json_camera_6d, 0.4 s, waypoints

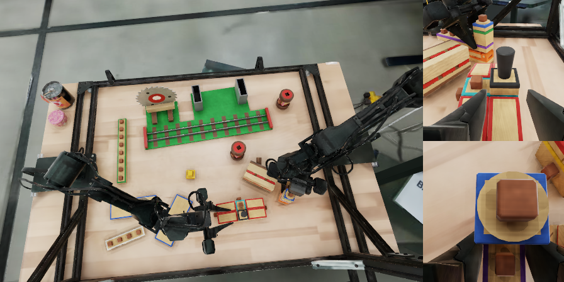R 256 169 829, -15 74 65, -93 -33 16, 31. L 51 235 766, 96 -4 28, 14 93 -35, 33. Camera 890, -2 -36 -93
{"right": {"position": [0.256, 0.169, 0.829], "rotation": [-0.330, 0.586, -0.740, -0.932, -0.326, 0.157], "gripper": 0.031}, "left": {"position": [0.051, 0.235, 0.766], "rotation": [0.245, -0.374, -0.894, 0.144, 0.926, -0.348], "gripper": 0.033}}

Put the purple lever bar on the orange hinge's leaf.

{"right": {"position": [0.261, 0.169, 0.840], "rotation": [-0.341, 0.602, -0.722, -0.930, -0.327, 0.167], "gripper": 0.000}, "left": {"position": [0.051, 0.235, 0.766], "rotation": [0.245, -0.374, -0.895, 0.144, 0.927, -0.348], "gripper": 0.034}}
